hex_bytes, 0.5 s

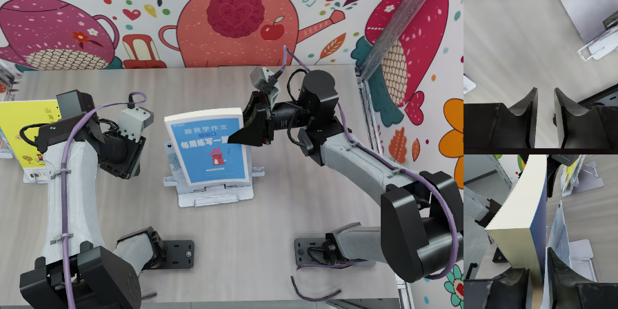R -8 584 262, -99 2 -13, -11 37 92, 14. L -244 677 217, 24 94 25, 87 -9 -48, 20. Camera 810, -1 94 35, 100 1 0

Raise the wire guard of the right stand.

7467D08037FE8057D9FFF800800800800800800C56
